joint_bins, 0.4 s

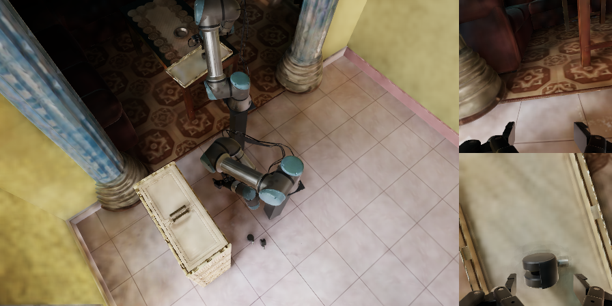R joints -13 -62 116 -144 -90 75, 14 -844 567, 0 0 -100, 4 -100 0, 72. L joints 28 18 118 -286 -93 -162, 295 6 329, 36 -78 -51, -93 -28 -23, 72. Camera 540 727 2162, -19 -41 -89, -91 42 0

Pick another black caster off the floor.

137 94 131 159 128 137 209 128 128 128 128 128 128 209
